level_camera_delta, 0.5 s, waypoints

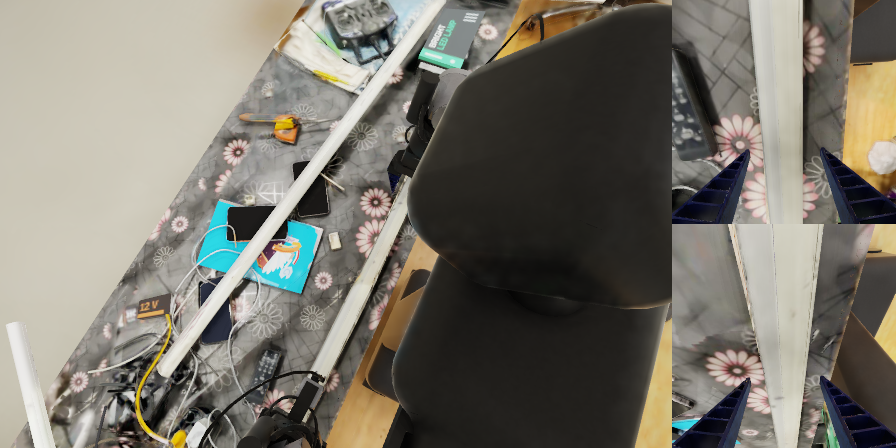R 175 871 343, -12 97 -23, 89 0 -46, 70. L -80 870 -156, 7 99 12, 89 0 -46, 71. Camera 916, 0 96 30, 100 0 0

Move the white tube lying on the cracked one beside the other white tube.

R500508499500500500452 L500508501501499500451
